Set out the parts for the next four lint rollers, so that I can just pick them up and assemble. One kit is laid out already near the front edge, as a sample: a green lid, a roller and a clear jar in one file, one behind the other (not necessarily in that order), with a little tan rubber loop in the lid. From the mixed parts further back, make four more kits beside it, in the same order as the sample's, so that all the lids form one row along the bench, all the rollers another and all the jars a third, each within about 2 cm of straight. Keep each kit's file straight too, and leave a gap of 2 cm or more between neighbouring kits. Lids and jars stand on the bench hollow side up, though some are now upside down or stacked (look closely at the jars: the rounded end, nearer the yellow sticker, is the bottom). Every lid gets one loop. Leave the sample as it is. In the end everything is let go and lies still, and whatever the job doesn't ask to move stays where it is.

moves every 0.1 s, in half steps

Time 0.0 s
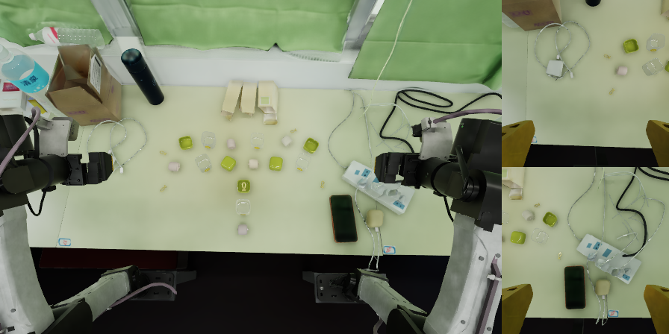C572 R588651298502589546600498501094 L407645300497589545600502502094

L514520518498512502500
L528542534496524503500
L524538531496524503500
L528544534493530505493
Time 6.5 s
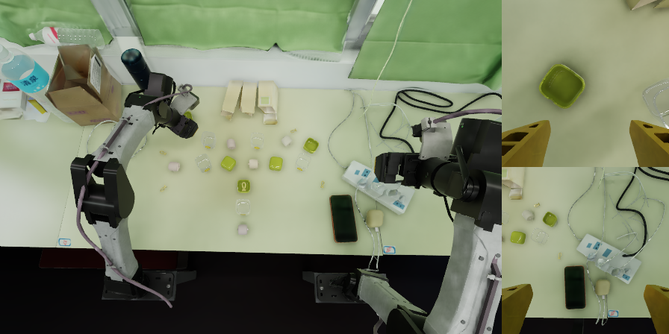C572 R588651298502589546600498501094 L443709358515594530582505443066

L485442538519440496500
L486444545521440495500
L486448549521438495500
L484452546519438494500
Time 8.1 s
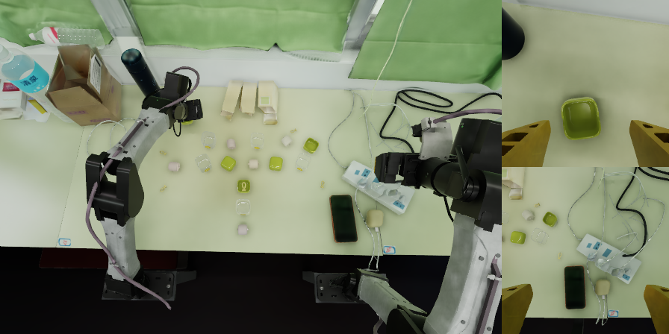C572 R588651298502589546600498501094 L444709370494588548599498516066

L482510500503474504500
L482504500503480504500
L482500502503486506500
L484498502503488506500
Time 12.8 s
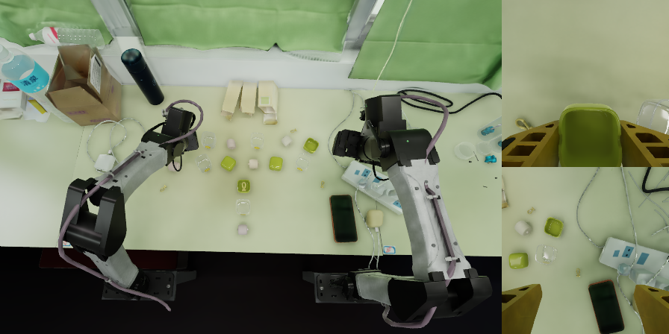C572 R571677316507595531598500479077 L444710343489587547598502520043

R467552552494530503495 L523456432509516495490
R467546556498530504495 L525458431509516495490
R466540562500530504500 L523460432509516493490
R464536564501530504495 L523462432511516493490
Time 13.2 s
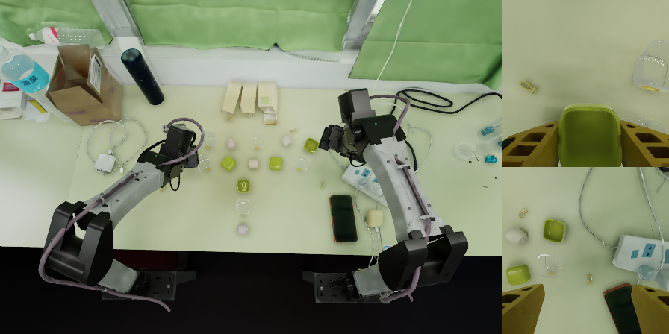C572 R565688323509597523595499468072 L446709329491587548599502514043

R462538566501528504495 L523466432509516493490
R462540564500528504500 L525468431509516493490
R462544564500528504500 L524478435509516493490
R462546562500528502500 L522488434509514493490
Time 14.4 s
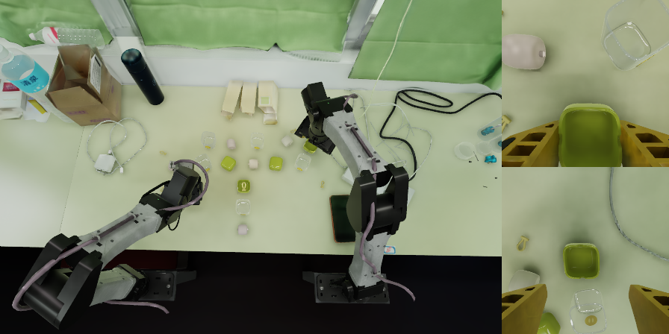C572 R552712337510599511584497446068 L450718306499587549600501500043

R492510519506504499500 L501510506
R494514513 L501510504
R495518509 L501508504
R498524504 L503508504
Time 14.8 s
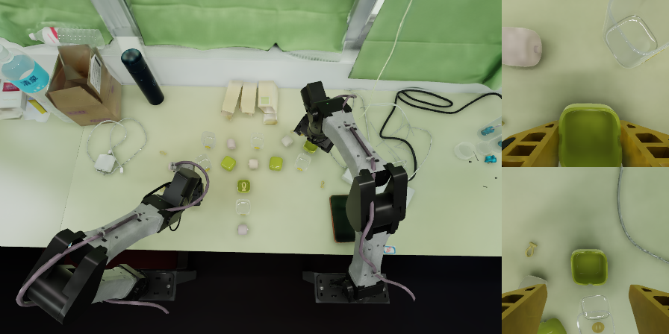C572 R551713339509599514584500446068 L450721306499587549600501500043

R498526498 L503506506
R499522496 L503500506
R498518498 L501496506
R498514498 L501496504
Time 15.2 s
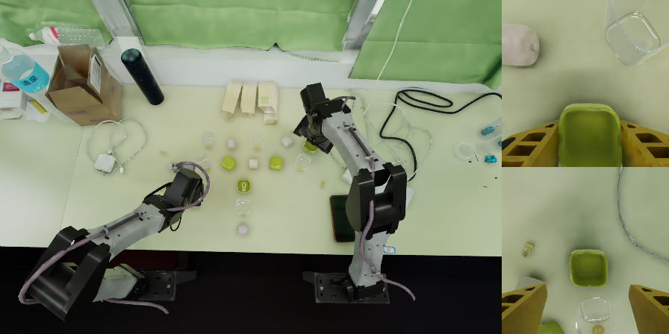C572 R551714339510599514584499446068 L450722306499587549600501500043

R498514500 L501496504
R498514500 L501496506
R500512498 L501496504
R502508498 L501496504
L501496504
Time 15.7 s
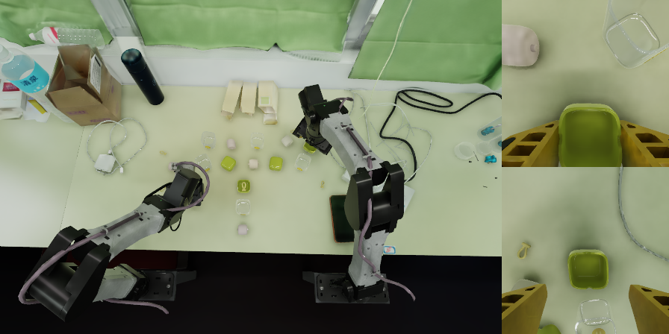C572 R551716339511599513584498445068 L451722306499587549600501500043

L501496504
L501496504
L501496504
L501496504
L501496504
R500518498498498500500 L501496504
R500534496496498500500 L502496502
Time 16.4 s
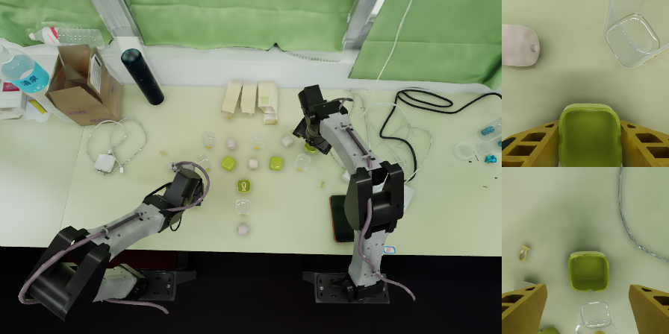C572 R551717339511598513583498445068 L451722306499587550600501500043

R503542494494498499500 L502496502
R503538492494498499500 L501496504
R502522496 L502496502
R502514500 L502496502
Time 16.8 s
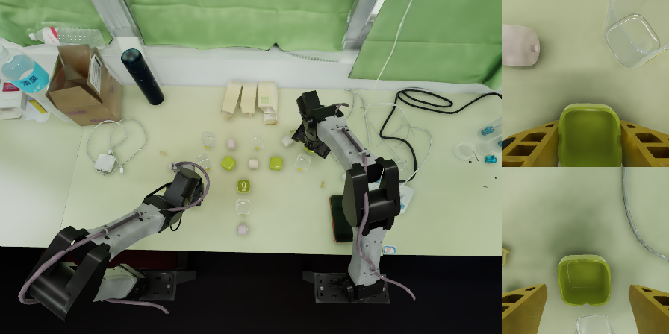C572 R552723338512599511583496445068 L450722306499587550600501501043

R501512504 L502498502
R501514504502498502500 L502498502
R502518502 L502498502
R502516502 L502496502
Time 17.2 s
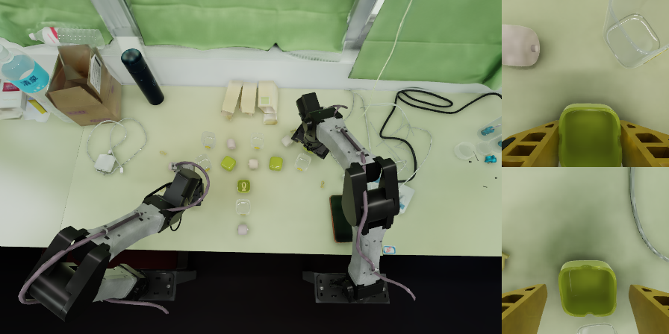C572 R551726339511599512583497445068 L450722306499587550600501501043

R502516502 L502498502
R502510502 L502498502
R502504500
hold
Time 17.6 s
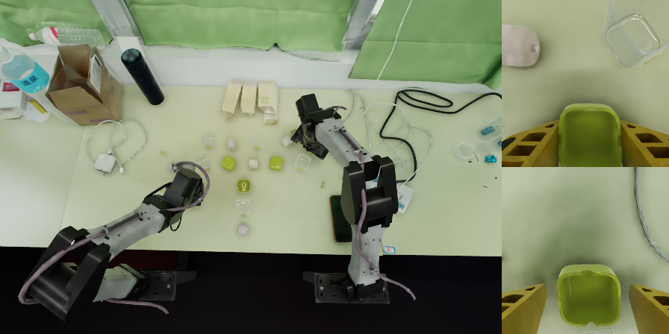C572 R551727339512599512583497445068 L451722306499587550600501501043

hold
hold
hold
hold
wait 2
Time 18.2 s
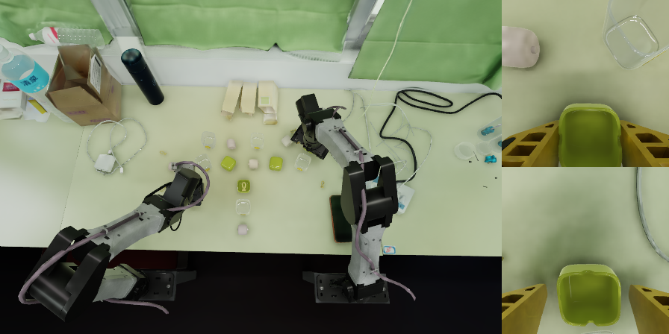C572 R551727339511599512584497446068 L451721306499587550600501501043

R500498500502498502462 L500498500500502500520
R500498500502500500462 L500500500500502500520
R500498500500500500482 L500500500500500500513
R502496500500500500487
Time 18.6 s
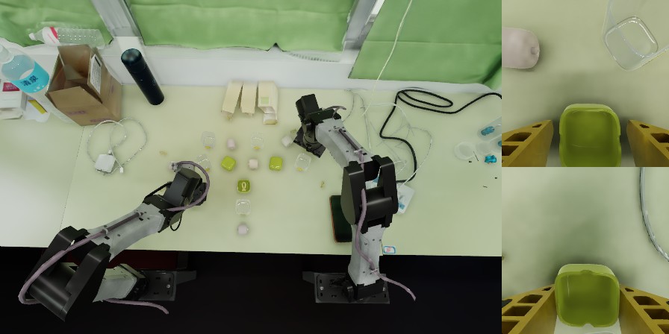C572 R551728339511599512584497446044 L451721306499587550600500501061

R502496500500500500487
R502496500500500500487
R499448512510500503490 L508452513507502495500
R495400526518500504490 L517404528515502490500
R487372494514488504490 L500376548505504491500
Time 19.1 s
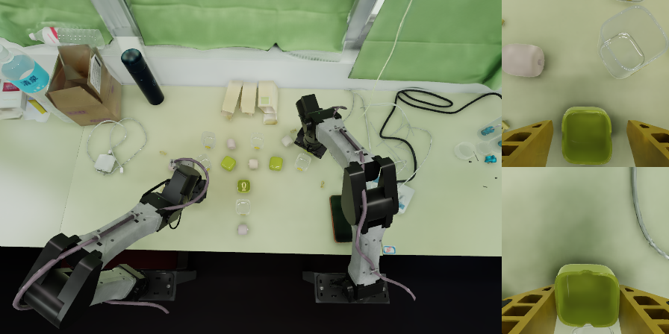C572 R551727337511599509584495447044 L451717307500586551600500501061

R480350469514476504490 L481376558489508495500
R469372454516466504490 L457424555474512501500
R464418437512462501490 L454466549470518500500
R459466422504460500490 L453504538463522503500
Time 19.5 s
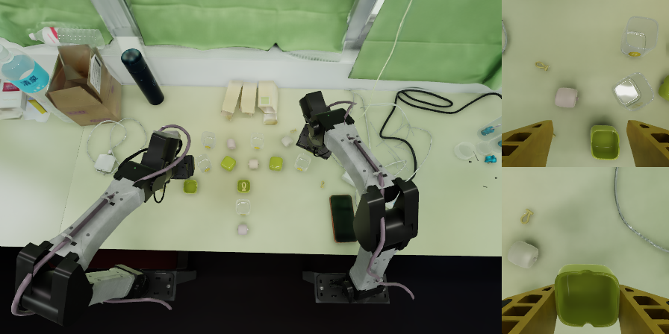C572 R550709329509599515591498459044 L443698319498590543600501502061

R460492420502460500490 L460530527462522501495
R461492423504462500490 L470538527468522500495
R461486429506462503490 L477540521470520498500
R460492431508462503490 L487548504472518497500
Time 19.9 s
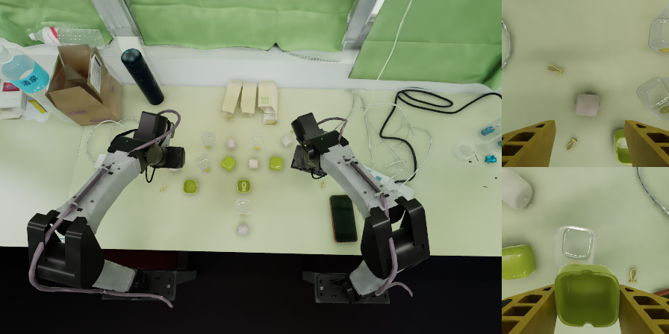C572 R545711315506599514597497478044 L436702325498596527600503496057

R460502431508462503490 L497554492476514497500
R464508431506464503490 L504554482480512496500
R472524450504470500490 L506540483484508496500
R479532471502478500490 L504528484488506497500
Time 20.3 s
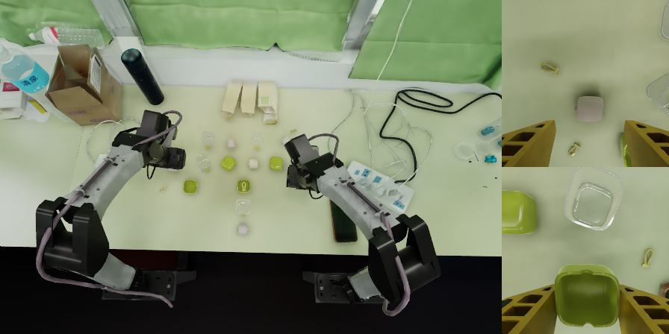C572 R542716305503599516600498494044 L436707325499598522600503492057

R486534480500484500490 L504522486491504495500
R488532484500486500490 L504522486491504495500
R488530486500488500490 L502520486491504495500
R489522491500492500490 L502522486490504497500
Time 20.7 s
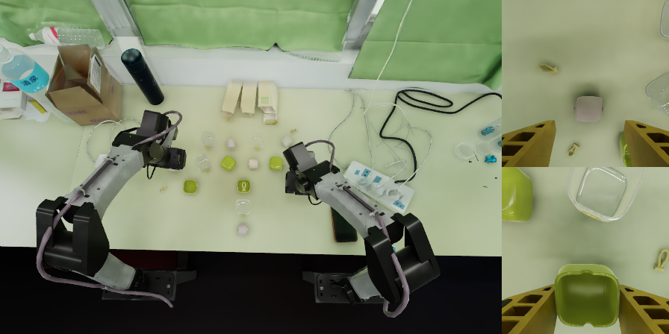C572 R541721303502599517600498500044 L436708325500598521600502491057

R491520493498494500490 L502518486490504497500
R491522495 L501514488492502499500
R493524495 L499508490
R493524495 L499504494
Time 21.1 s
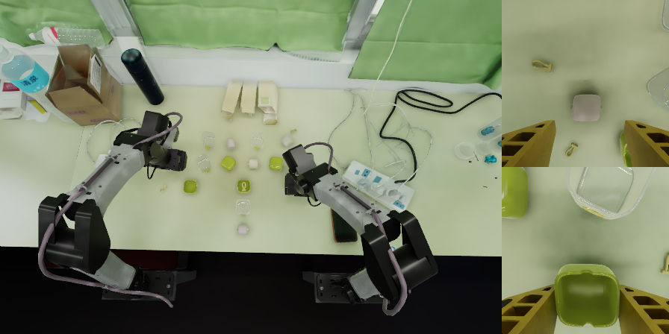C572 R541724303502599516600498501044 L436709324501598518599501490057

R493522495 L499504496
R492522497 L499504496
R492518497 L499502496
R492512497 L499502496
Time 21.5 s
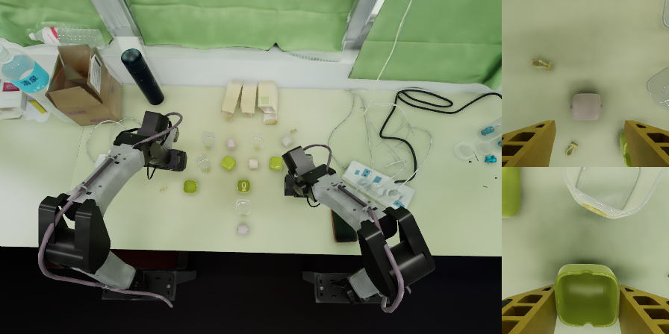C572 R541726303502599516600498501044 L436709324501598518599501490057

R492508497
R492506497
R492506497
R492506497
R492504497
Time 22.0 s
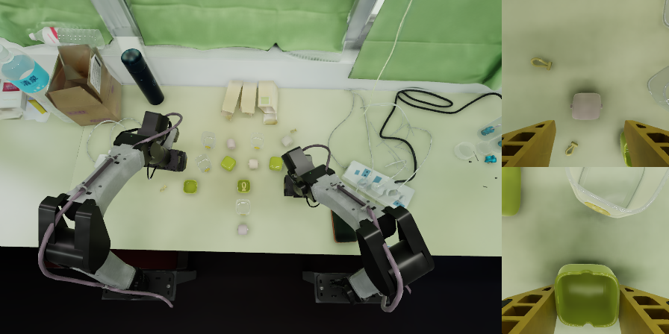C572 R541727303502599516600498502044 L436710323501598517599501490057

R494502497
hold
hold
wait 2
L498520498
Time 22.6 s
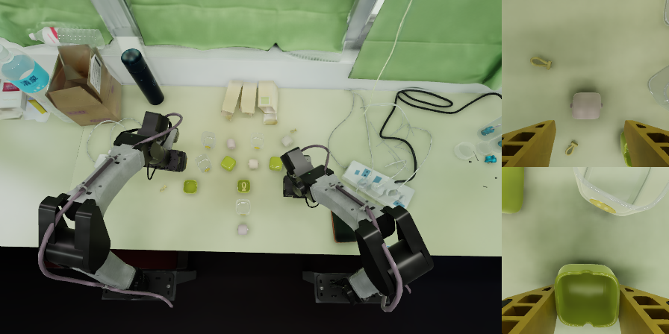C572 R540727302502599516600498502044 L436710323501599517599501490057

L496536498498498500500
L496542498
L498536502
L498524504500498500500
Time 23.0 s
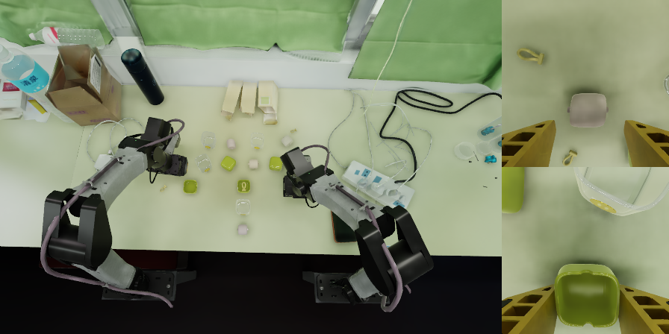C572 R540727302502599516600498502044 L435716321500599514600501490057

L499518508
L501516512
L501518512506498499500
L501518512506498499500
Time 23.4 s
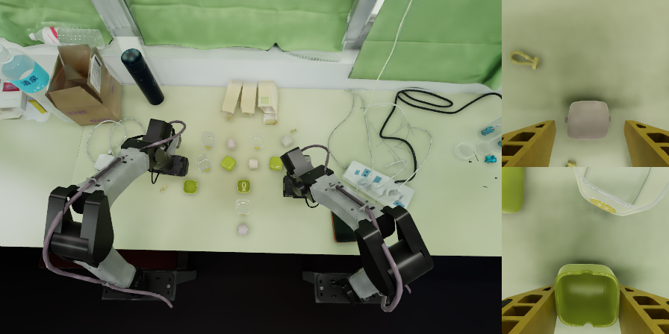C572 R540727302502599516600498502044 L436719322501599515600501490057

L499518510
L499518512
L499512510
L499506508
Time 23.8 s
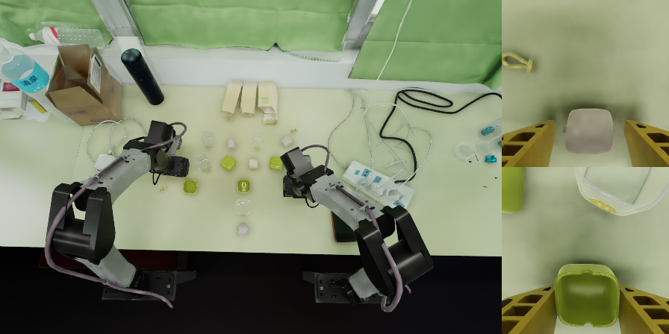C572 R540727302502599516600498502044 L435722322500599515600501490057

L499500508
L501500510
L501500510
L499500506
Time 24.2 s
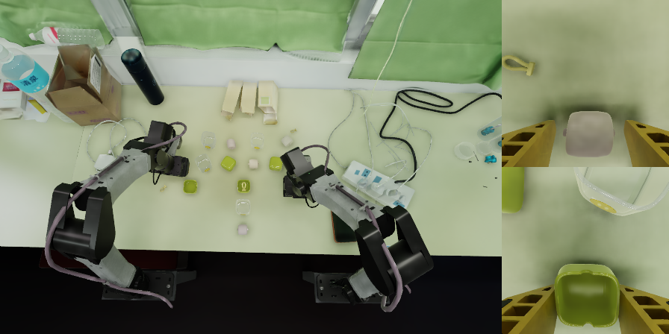C572 R540727302502599516600498502044 L435722323501599516600501490057

L500500504
hold
hold
hold
R500500500500500500520 L500500500500500500467
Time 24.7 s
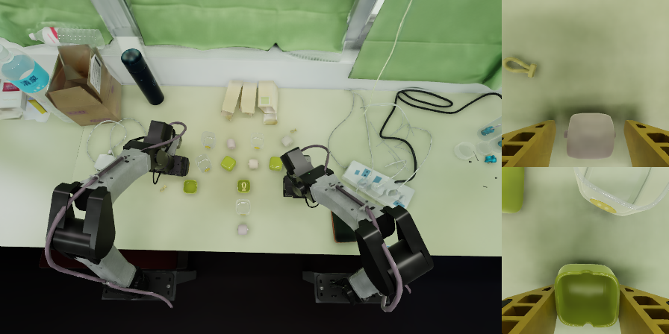C572 R540727302502599516600498502046 L435722323501599517600501491048

R500500500500500500520 L500500500500500500467
R500500500500500500514 L500500500500500500485
L500500500500500500488
L500500500500500500488
L500500500500500500488
R494454519507498505500 L505450509510500497490
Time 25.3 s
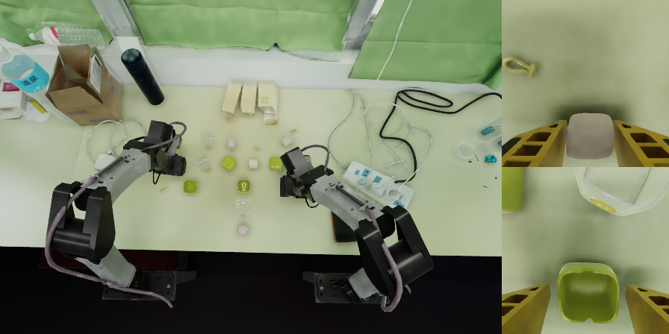C572 R540727302502599516600498502063 L435722323501599517600501491037

R485408538517496508500 L510402517519498496490
R481400556515486508500 L515400490515498496490
R476402578517478508500 L522408470514498498490
R483424572509472505500 L525432447508496497490
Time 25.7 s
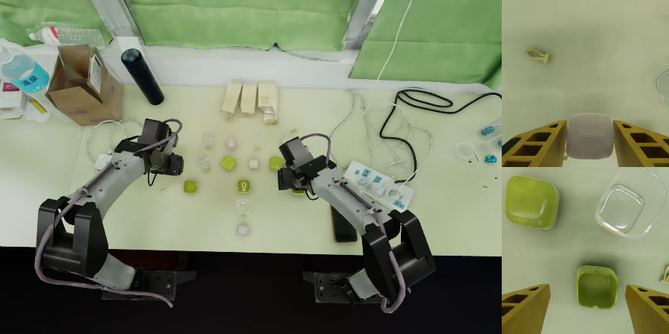C572 R538717308500598518599499510063 L436712320502598520600500493037

R495452556504478500500 L522462440
R497468556502476500495 L521476430
R495470560502474500495 L521478426502496500490
R493464572504470500500 L527476415
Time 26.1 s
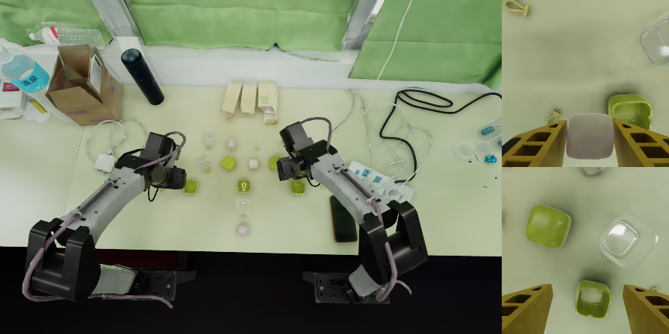C572 R537713316499599517597497522058 L440711308502598517600499494037

R494466562506476503500 L520476436506496501490
R494470562506474503500 L518480436504494500490
R494472564504472502500 L517484430504494502490
R493470574504470502500 L521486416504494500490
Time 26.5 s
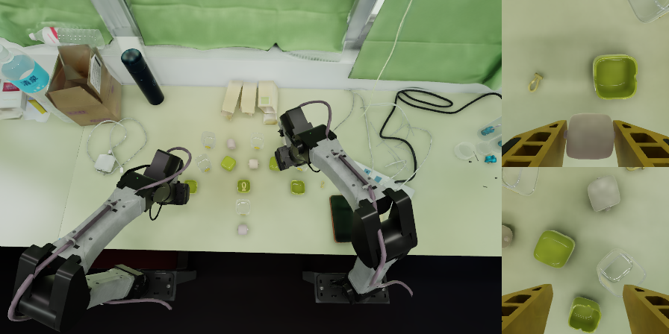C572 R536711325497599516594497535058 L444710296502599517600499495037

R494472562506476503500 L516484435506494501490
R494474562506474503494 L516488435504492500490
R494474564504472502494 L517494432504492500490
R495476574506470503500 L518500418504492500490
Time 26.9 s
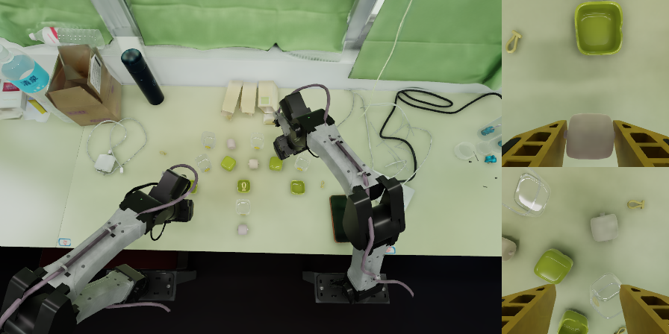C572 R534709333495599516589497546053 L447710286502599517600498496037

R496478562506476503500 L514496437504492500490
R497488556504476502500 L508510451504490500490
R498496552502476502500 L505520458504490502490
R500500552504476502500 L505526460504492502490
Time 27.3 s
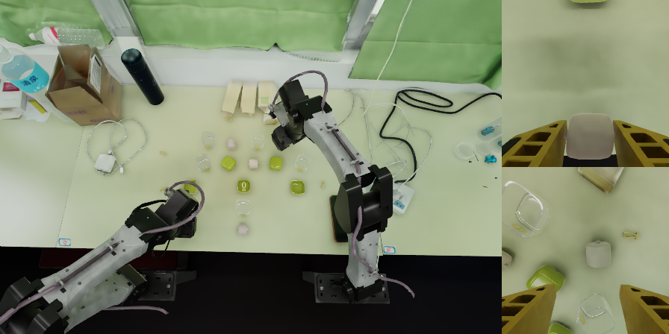C572 R533710343493599515581497559053 L449714274501599515600499498037

R502502545502480502500 L507518473506494501490
R504494535504486502500 L506508485508494499490
R503496525503488504500 L501508494506496501490
R506500515501492504500 L500508502506498501490
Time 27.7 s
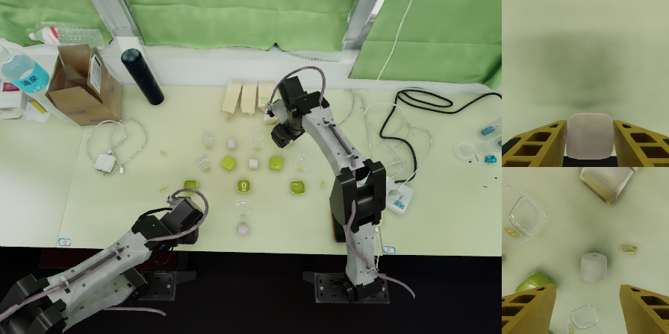C572 R532712346492599513576497565053 L450717271501599515600499501037

R506504513501494504500 L498510502
R508506513501494504500 L496514500
R509510509501496504500 L494514497
R511516505500496502500 L496514498
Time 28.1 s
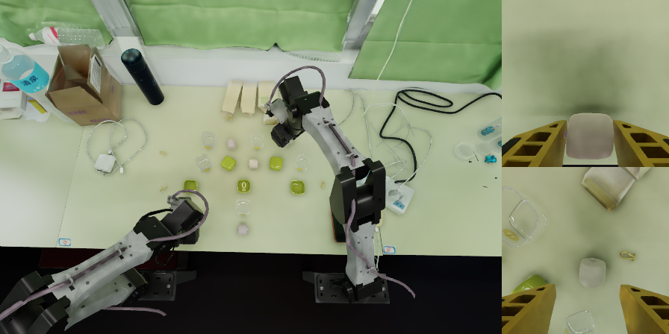C572 R532713347491599515574497568053 L450720271501599516600499501037

R512522499496496501500 L496514500501502504490
R512516498 L496508500
R512514499 L496502500
R512510499
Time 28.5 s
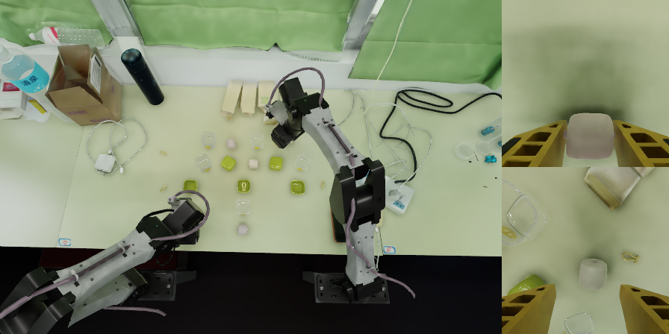C572 R532714347491599514572497570053 L450721271500599515600499501037

R512510501
R512508501
R512508501
R510508501
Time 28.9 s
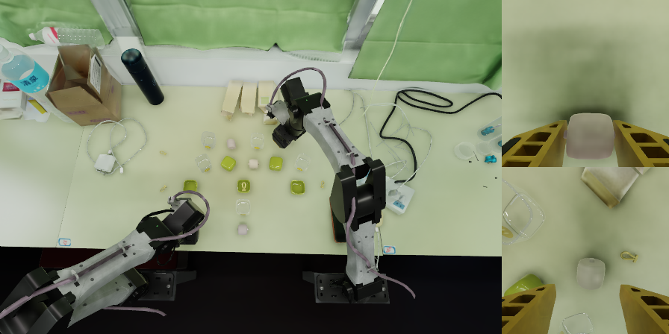C572 R533715347490599513572498569053 L450722271499599516600500501037

R504504499
hold
hold
hold
